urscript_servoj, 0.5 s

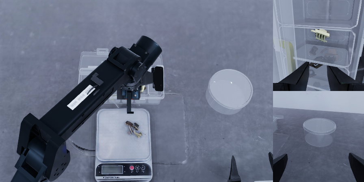R joints 0 1 1 -13 -5 -3, 238 -291 112, 97 8 -22, 9 -99 4, 88. L joints -37 142 136 -67 -12 54, 464 12 47, 32 1 -95, -95 -3 -32, 24. Camera 8 14 892, 46 -3 -89, 2 -100 4
servoj([-0.0069, 0.0117, 0.0123, -0.2199, -0.0840, -0.0541]) # right
rq_move(0) # right
servoj([-0.6530, 2.4845, 2.3742, -1.1631, -0.2070, 0.9363]) # left
rq_move(186) # left

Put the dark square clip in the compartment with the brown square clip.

servoj([-0.6507, 2.5043, 2.3983, -1.1786, -0.1976, 0.9364]) # left
rq_move(142) # left
